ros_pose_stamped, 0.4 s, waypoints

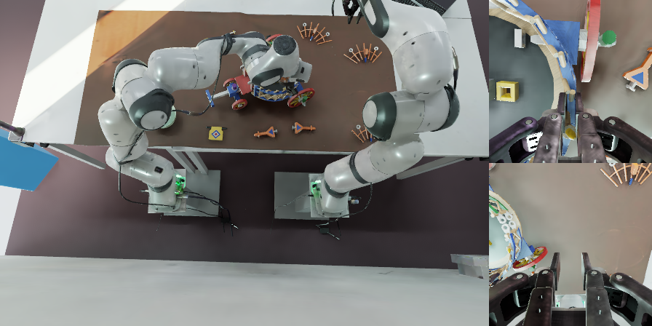R 544 -371 376, -2 -5 -100, 1 -100 5, 26. L 375 -161 165, 15 -19 -97, -87 -49 -4, 12. Camera -219 11 1142, 25 1 -97, 3 -100 0
right_pose: {position: {x: 0.5438, y: -0.3713, z: 0.3755}, orientation: {x: 1.000, y: 0.006, z: -0.009, w: 0.023}}
right_gripper: {position: 0.0260}
left_pose: {position: {x: 0.3746, y: -0.1611, z: 0.1651}, orientation: {x: 0.855, y: -0.504, z: 0.116, w: 0.045}}
left_gripper: {position: 0.0123}

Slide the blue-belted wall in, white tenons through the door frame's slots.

right_pose: {position: {x: 0.5438, y: -0.3714, z: 0.3756}, orientation: {x: 1.000, y: 0.007, z: -0.008, w: 0.024}}
right_gripper: {position: 0.0257}
left_pose: {position: {x: 0.3751, y: -0.1613, z: 0.1611}, orientation: {x: 0.855, y: -0.504, z: 0.116, w: 0.045}}
left_gripper: {position: 0.0000}
